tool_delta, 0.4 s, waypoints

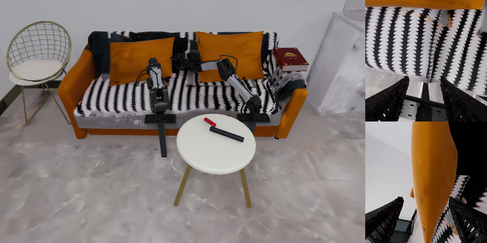R -86 915 1659, -95 6 31, 18 90 38, 89. L -197 931 1336, -10 87 48, 98 0 20, 62. Camera 1459, -1 68 73, 100 1 0

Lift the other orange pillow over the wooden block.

R490509531494499505501 L501501500500500500499
